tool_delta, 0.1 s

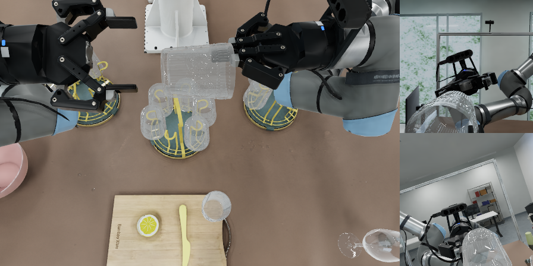R -66 276 235, 100 0 6, 5 33 -94, 87. L 49 301 267, -99 2 -14, -14 -2 99, 7. Camera 815, 6 91 41, 100 -7 0

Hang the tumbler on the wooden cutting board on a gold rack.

R500500500 L502506499498502503493
